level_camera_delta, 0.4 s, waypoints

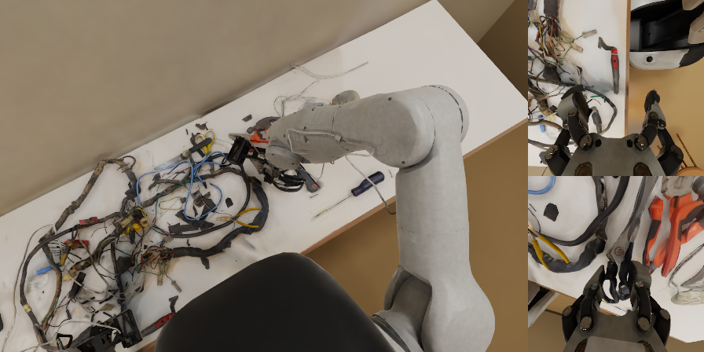R 19 947 312, -16 99 6, 37 0 93, 41. L -313 901 -117, 37 91 21, 49 0 -87, 99. Camera 1006, 0 95 30, 100 0 0

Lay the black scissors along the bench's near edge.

R498486501500500501459 L500500500500500500501
